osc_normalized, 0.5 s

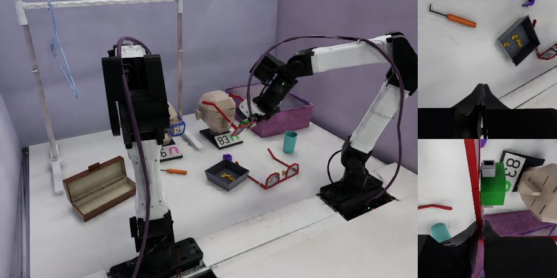R 273 -134 169, 42 29 -86, 81 31 49, 4. L 289 175 210, 29 -48 -83, -26 -87 41, 0. Camera -466 417 610, 78 -39 -49, -45 -89 1

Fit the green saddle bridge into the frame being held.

[0.211, -0.146, -0.095, -0.205, 0.148, -0.372, 1.00, 0.004, 0.010, -0.008, 0.012, 0.011, 0.017, 1.00]
